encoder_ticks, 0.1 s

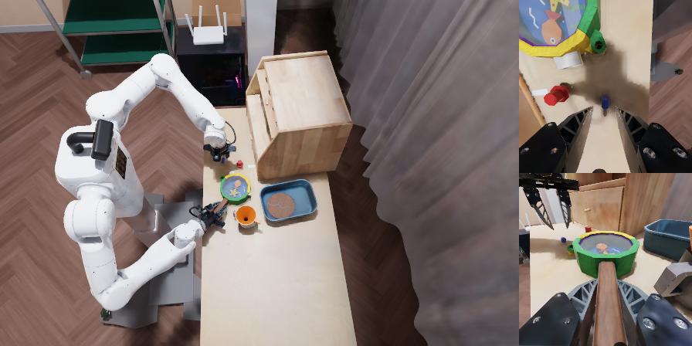R joints -95 -49 50 -105 23 8 8, 366 -13 22, 57 70 -42, 78 -63 0, 24. L joints 9 -36 17 -103 -3 41 -65, 375 225 63, 1 8 -100, -99 14 0, 33. Camera 472 -586 1431, 5 46 -89, 100 -9 1
969,1487,2613,857,2312,2140,2142,24,2147,1637,2241,876,2013,2516,1310,33

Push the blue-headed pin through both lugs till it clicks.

969,1487,2613,857,2312,2140,2142,0,2147,1639,2241,874,2015,2520,1313,34
